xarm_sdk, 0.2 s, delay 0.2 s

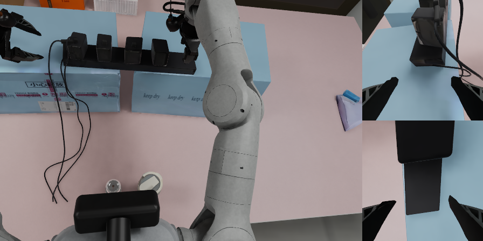R 600 -221 362, 8 -1 -100, 100 -5 8, 82. L 619 228 338, 24 -70 -67, -97 -14 -19, 82. Camera -1 -1 1056, 44 -23 -87, -11 -97 20
right.set_servo_cartesian([599.8, -220.6, 361.9, 175.5, 0.6, 87.0])
right.set_gripper_position(850)
left.set_servo_cartesian([618.8, 227.7, 337.9, -164.1, -45.7, -93.1])
left.set_gripper_position(850)

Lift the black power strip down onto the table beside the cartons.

right.set_servo_cartesian([601.1, -223.9, 340.7, 175.8, 0.7, 87.0])
left.set_servo_cartesian([622.3, 203.8, 326.7, -165.5, -45.7, -92.5])
